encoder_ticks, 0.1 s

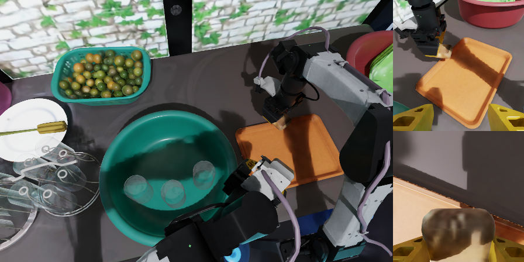R joints -1 120 101 -73 2 -26, 396 -318 83, -3 -2 -100, 43 -90 0, 46. L joints -73 96 72 -3 -17 -7, 189 -160 231, 52 -74 -43, -82 -57 -2, 46. Camera 103 9 700, 42 -9 -90, -21 -98 0
2041,3416,3197,1217,2067,1754,46,1213,3140,2868,2012,1859,1963,46

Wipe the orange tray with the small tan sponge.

2062,3514,3325,1173,2071,1666,40,1236,3066,2808,1989,1803,1882,47
